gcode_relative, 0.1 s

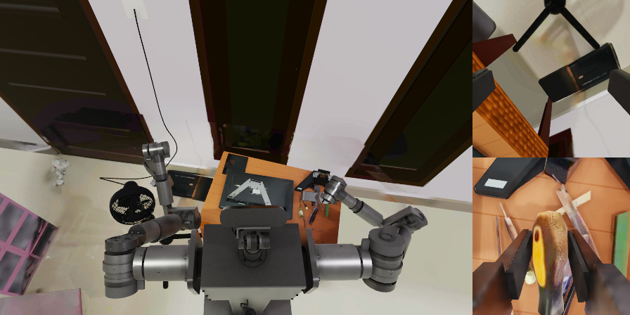R 406 -335 64, 43 -7 -90, -15 -99 1, 24. L 458 411 117, -1 -1 -100, 68 73 -2, 80. Camera -198 27 1380, 54 2 -84, 0 -100 -2

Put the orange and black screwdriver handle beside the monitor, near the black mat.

T1 G91 G1 X0.2 Y0.1 Z5.9 A0.0 B0.0 C0.0 S15.1
